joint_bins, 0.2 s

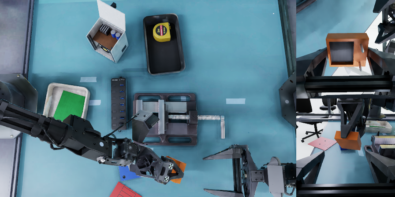R joints 57 26 53 59 -83 -10, -201 -134 108, 1 100 -2, 100 -1 1, 70. L joints -22 18 24 -38 -7 -49, -189 -34 93, -23 -75 -62, -27 -56 78, 62. Camera -152 4 806, 22 3 -98, 0 -100 -3

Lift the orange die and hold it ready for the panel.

129 127 129 128 128 128 255 111 145 123 95 70 120 169
